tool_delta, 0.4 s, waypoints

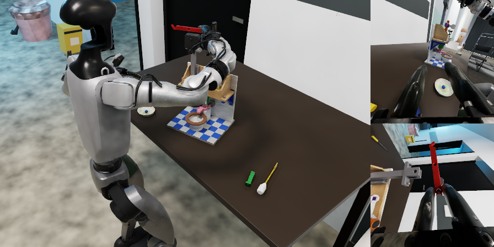R 66 416 1067, -22 5 98, -9 -100 3, 14. L -191 658 1181, 97 2 -26, -25 -23 -94, 34. Camera 783, 0 60 80, 100 0 0

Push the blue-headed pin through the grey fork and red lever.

R487474493507498499486 L431468415520451510501
